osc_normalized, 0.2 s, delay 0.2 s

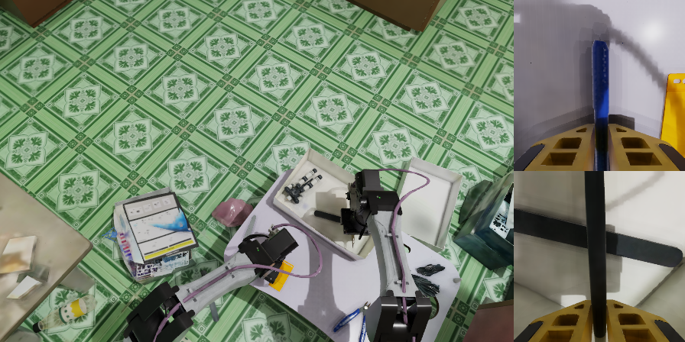R 490 -235 319, 5 1 -100, 14 -99 -1, 8. L 357 -3 273, 18 -6 -98, -37 -93 -1, 8. Camera 159 -15 1321, 42 7 -91, 17 -99 0

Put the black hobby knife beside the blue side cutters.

[0.001, 0.001, 0.041, 0.004, -0.020, 0.000, 0.89, -0.002, -0.001, 0.000, 0.000, 0.000, 0.000, 0.91]
